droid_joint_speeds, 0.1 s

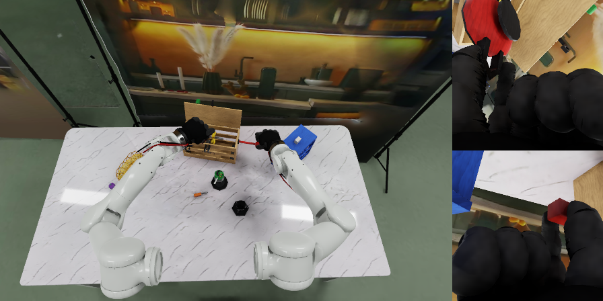R joints -53 -43 39 -82 -36 10 11, 587 -228 138, 15 63 -76, -97 23 0, 16, tips 4 -132 190, 6 -170 191, 10 -130 121, 20 -128 110, 29 -125 98. L joints 50 -55 -49 -101 67 -22 -18, 538 15 302, 22 -21 -95, 77 -56 30, 26, tips -41 138 183, -40 184 183, -16 137 116, -2 136 108, 9 134 100. Camera -108 -41 1298, 50 -2 -87, -4 -100 0

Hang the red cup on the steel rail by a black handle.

[0.00, 0.00, 0.00, 0.00, 0.00, 0.00, 0.00, 1.00, 0.000, 0.000, 0.000, 0.000, 0.000, 0.000, 0.000, 0.000, 0.000, 0.000, 0.000, 0.000, 0.000, 0.000, 0.000, -0.41, -0.79, 0.01, 0.56, -0.30, 0.62, -0.97, 1.00, 0.000, 0.000, 0.000, 0.000, 0.000, 0.000, 0.000, 0.000, 0.000, 0.000, 0.000, 0.000, 0.000, 0.000, 0.000]
